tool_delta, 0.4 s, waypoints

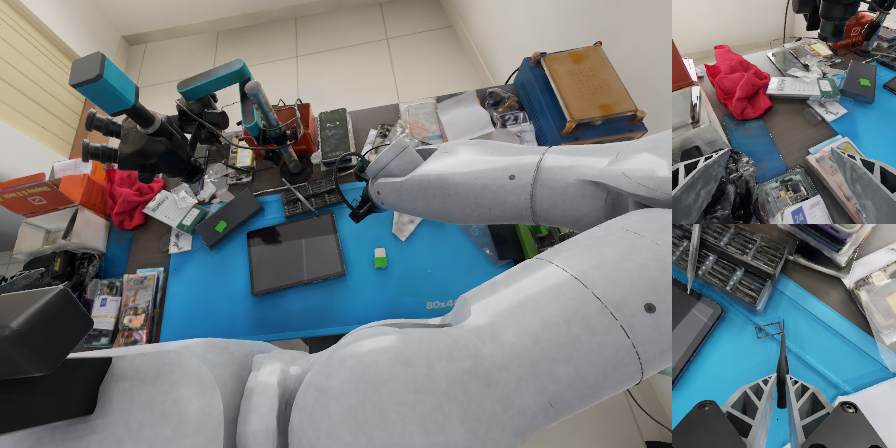R -33 655 310, -25 93 28, 75 0 66, 6. L -727 562 137, 33 59 74, 92 -1 -40, 83. Camera 709, -16 91 37, 99 17 0

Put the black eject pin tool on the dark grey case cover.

R595391525506500485494
